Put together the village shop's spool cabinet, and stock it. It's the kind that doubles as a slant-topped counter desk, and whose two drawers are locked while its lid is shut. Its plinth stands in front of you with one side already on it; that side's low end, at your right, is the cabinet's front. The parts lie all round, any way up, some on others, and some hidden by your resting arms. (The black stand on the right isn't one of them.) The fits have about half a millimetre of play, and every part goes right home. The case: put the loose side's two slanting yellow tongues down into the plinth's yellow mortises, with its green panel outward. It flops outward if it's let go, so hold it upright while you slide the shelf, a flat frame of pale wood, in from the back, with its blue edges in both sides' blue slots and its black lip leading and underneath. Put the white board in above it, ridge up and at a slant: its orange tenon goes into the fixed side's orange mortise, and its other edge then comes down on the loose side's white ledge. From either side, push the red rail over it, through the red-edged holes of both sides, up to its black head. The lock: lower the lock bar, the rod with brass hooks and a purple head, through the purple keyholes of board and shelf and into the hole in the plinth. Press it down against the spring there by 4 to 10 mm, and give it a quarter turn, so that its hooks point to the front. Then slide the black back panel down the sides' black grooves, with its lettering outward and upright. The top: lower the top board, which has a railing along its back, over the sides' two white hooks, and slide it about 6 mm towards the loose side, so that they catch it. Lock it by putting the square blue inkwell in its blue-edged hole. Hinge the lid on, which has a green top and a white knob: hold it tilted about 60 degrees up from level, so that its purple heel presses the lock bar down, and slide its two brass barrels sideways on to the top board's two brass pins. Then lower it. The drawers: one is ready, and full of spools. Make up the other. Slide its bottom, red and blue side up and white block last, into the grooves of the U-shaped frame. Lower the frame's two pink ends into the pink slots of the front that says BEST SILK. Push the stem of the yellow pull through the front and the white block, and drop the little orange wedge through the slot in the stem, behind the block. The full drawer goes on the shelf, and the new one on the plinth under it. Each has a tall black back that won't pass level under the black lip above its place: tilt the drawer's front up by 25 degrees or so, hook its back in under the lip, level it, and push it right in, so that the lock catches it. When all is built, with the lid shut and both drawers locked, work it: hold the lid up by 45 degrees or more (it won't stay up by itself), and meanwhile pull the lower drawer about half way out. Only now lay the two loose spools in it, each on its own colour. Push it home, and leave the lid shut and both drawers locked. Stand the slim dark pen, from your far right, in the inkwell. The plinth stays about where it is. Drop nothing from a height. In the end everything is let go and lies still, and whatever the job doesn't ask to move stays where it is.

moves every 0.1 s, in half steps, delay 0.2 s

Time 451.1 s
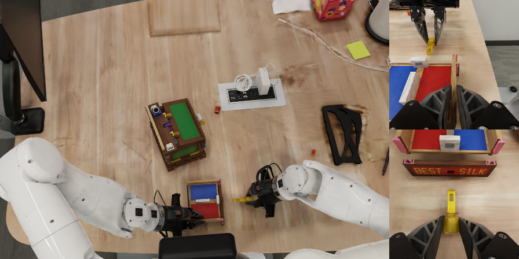C566 R541786315451587498495500600020e619686270 L503777296577564505506500400006e415667304

R496498498
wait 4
L500504500
L502508500
L502510498
L504510498
L506510498e525502516
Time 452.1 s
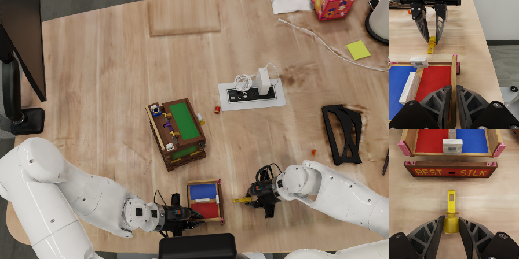C566 R541786314450587498495500600020e619686270 L503778297576564505507500400006e415668304

L506510498e531502516
L502510494
L500504496
hold
hold
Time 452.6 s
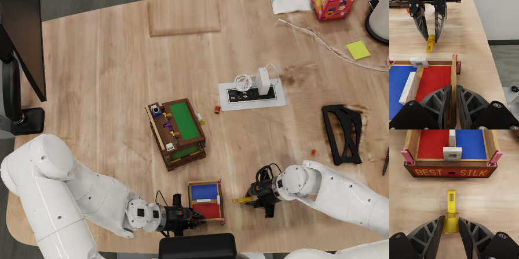C566 R541786314450587498495500600020e619686270 L504780297576564505506500400006e419669307

hold
L502502498
L502504498500502498495
L502508500
L500510500e519502509
L500510496e525500512
L500512496
L500508498
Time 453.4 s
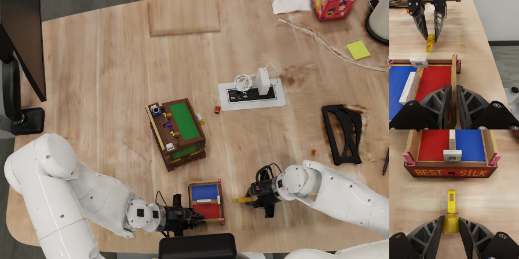C566 R541786315450587498495500600020e619686270 L504781297577563505506500400006e420670307

hold
hold
hold
L500506500
L500514500
L500518500
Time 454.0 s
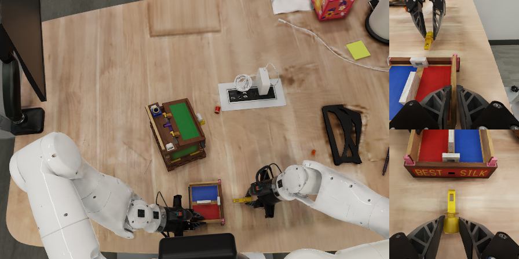C566 R541786314450587498495500600020e619686270 L504782297577564505506500400006e423670309

L502518498e525510512
L502518498e531508514
L500520496
L500512498
hold
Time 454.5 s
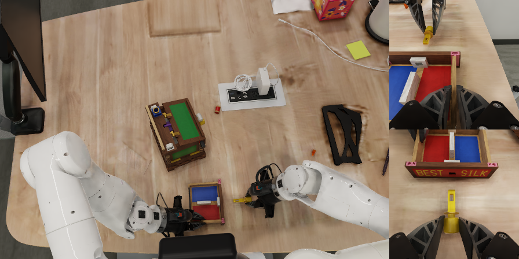C566 R541786314450587498495500600020e619686270 L504787297577563505506500400006e426673310

hold
hold
R488506499
R476510498
R470514494
R470514492
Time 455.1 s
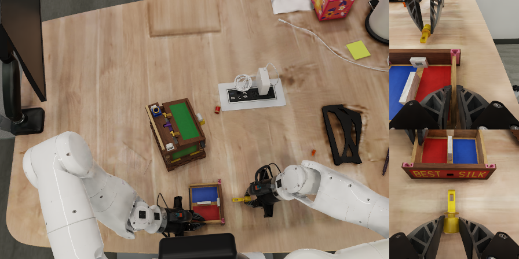C566 R540786315450587498496499600020e618686270 L504787297577563505506500400006e427674311

R474510492
R478506495
R488502495
R496500498
hold
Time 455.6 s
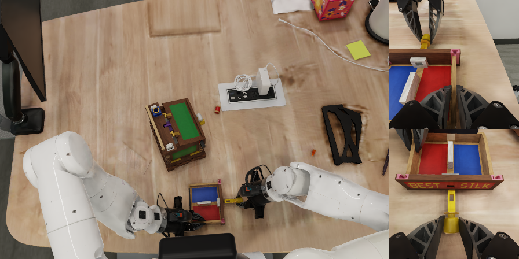C566 R534789314450587498496500600020e616688276 L504787297577563505506500400006e427674311

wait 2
R498502500
R494502500500498500490
R490502499
R490500501
R490500501
R488500499
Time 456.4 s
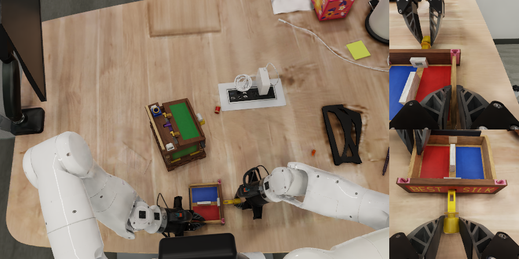C566 R532789314450587497494500600020e616688277 L504787297577563505506500400006e427674311

R486500499
R484500499
R492500499
R496500498
hold
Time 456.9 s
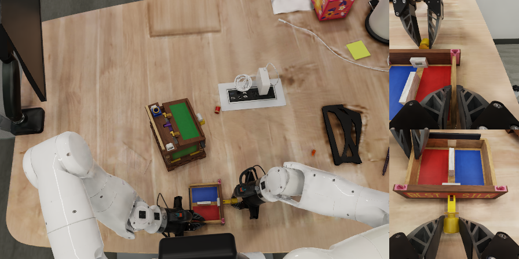C566 R529789314450587497495500600020e615689279 L504787297577563505506500400006e427674311

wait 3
R492500499
R484498499
R478498499
R478500499
R478500499
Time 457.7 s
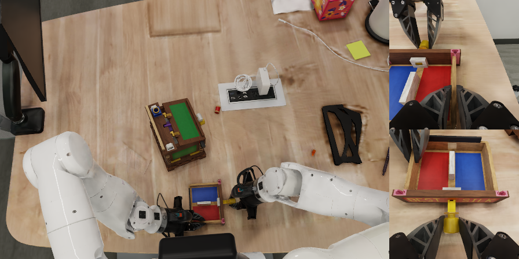C566 R527789314450587497495500600020e614689280 L504787297577563505506500400006e427674311

R480500499
R488498499
R494500498
R498500498
R498500500
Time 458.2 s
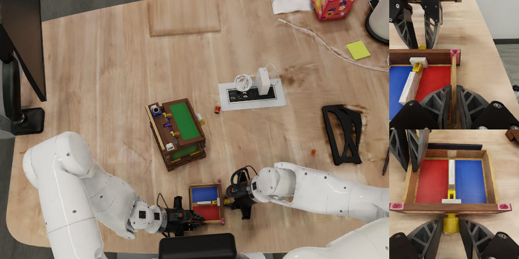C566 R524789314450587497495500600020e613690283 L504787297577563505506500400006e427674311

R498500500
R498500498
R498500498
R498500500
R498500500
R498500498
R498500498
R498500500
R498500500
R498500498 L500500500500500502514
R498500498 L500500500500500502509
R498500500 L500498498500500500506
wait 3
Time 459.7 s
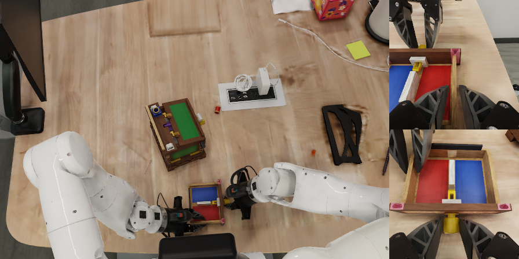C566 R523789313450587497495500600020e613690283 L504788297577564505506500400015e427673311

L486486499
L470474500
L462468502
L462466504
L476478502
L492490505
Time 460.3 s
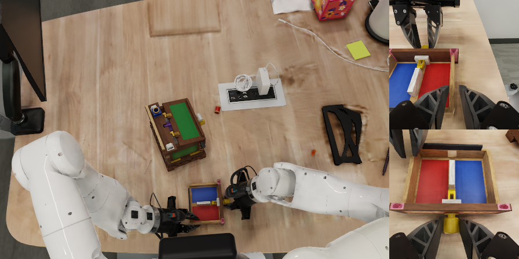C566 R523789313450587497494500600019e613690283 L499783296577564504505500400015e424669309

Le508498503
Le508500504
hold
hold
hold
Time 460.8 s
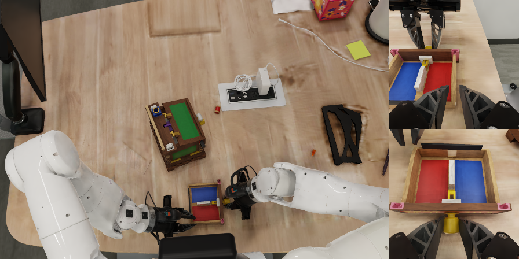C566 R523789313450587497494500600019e613690283 L497781296577564505506500400015e423666308

R500500500500500500514
R500500500500500500510
R500500500500500500508
hold
hold
hold
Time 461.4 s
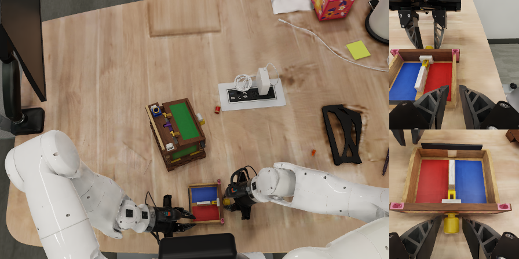C566 R523789313450587497494500600029e613690283 L497781297577564505506500400015e423666308

R510482501
R520466501
R524456508
R526454508
R516470507
R506488506
hold
